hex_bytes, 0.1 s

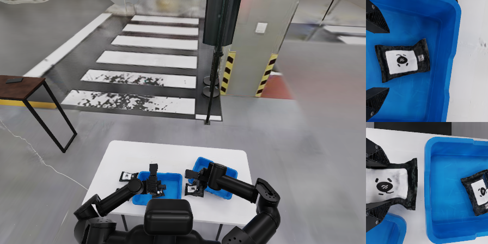R 101 1176 513, -31 95 2, 7 0 100, 58. L -149 1193 524, -3 95 31, 100 0 9, 89. Camera 1293, 2 72 69, 100 -3 0

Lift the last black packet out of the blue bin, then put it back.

800800800800800800D6780F8208758417F2730255
